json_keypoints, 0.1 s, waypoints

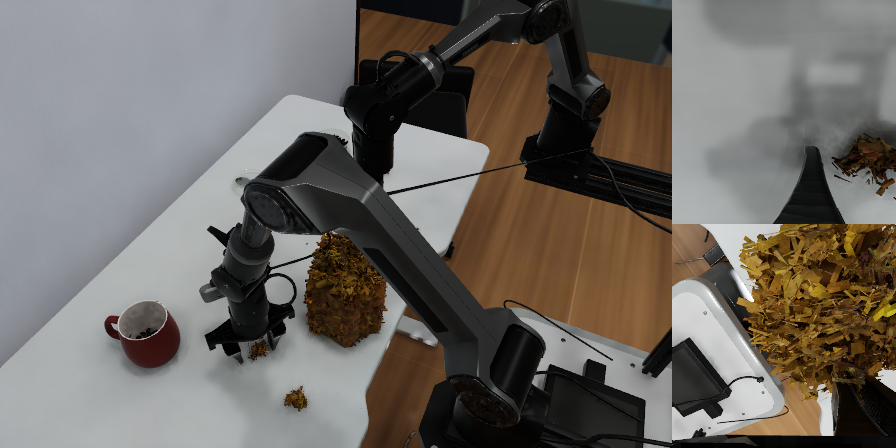R 247 71 172, -8 2 -100, 86 -51 -8, 12. L 366 255 15, 1 0 -100, -62 -79 0, 52. Camera 39 618 780, 31 -64 -71, -90 -43 0
{"right": {"points": [256.5, 68.8, 292.0, 233.3, 79.5, 173.7, 260.6, 63.4, 171.1]}, "left": {"points": [364.9, 255.8, 135.5, 343.3, 227.3, 15.4, 387.8, 283.7, 15.5]}}

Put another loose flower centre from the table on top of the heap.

{"right": {"points": [255.9, 69.6, 288.0, 226.9, 82.3, 170.2, 265.0, 60.1, 166.7]}, "left": {"points": [363.8, 256.1, 131.7, 350.2, 238.8, 11.8, 377.5, 273.0, 11.7]}}
